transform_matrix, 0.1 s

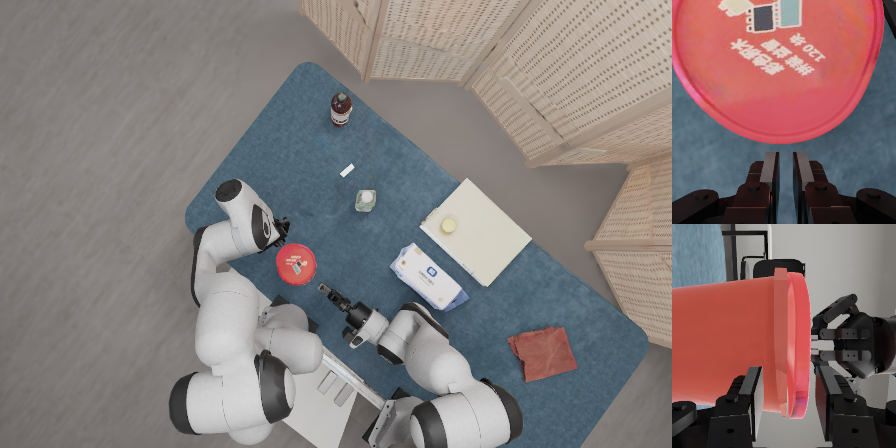R 180 228 119, 2 100 2, 0 -2 100, 28. L 214 425 137, -14 -41 -90, -94 34 -1, 9. Camera 312 287 1433, 4 2 -100, 60 -80 0
right matrix: -1.000 0.000 0.020 0.180 0.020 -0.021 1.000 0.228 0.001 1.000 0.021 0.119; gripper: 0.028
left matrix: -0.308 -0.941 -0.143 0.214 -0.845 0.339 -0.414 0.425 0.438 -0.007 -0.899 0.137; gripper: 0.009

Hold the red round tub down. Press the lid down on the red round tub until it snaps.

right matrix: -1.000 0.000 0.020 0.180 0.020 -0.021 1.000 0.228 0.000 1.000 0.021 0.119
left matrix: -0.410 -0.889 -0.204 0.226 -0.794 0.458 -0.400 0.423 0.449 -0.002 -0.893 0.136
